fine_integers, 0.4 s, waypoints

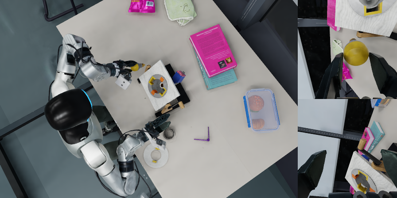R 307 -165 216, 100 3 2, 2 -17 -99, 83. L 303 106 220, 80 -7 -60, -60 -8 -79, 38. Camera 157 -260 1229, 12 20 -97, 85 -53 0
30717,-16541,21638,-13343,10859,-13203,8308,30277,10573,22024,-17325,16561,-9314,3848

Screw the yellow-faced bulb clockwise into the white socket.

30717,-16541,21641,-13342,10856,-13205,8316,30438,1260,20811,-15054,20028,-6678,2642
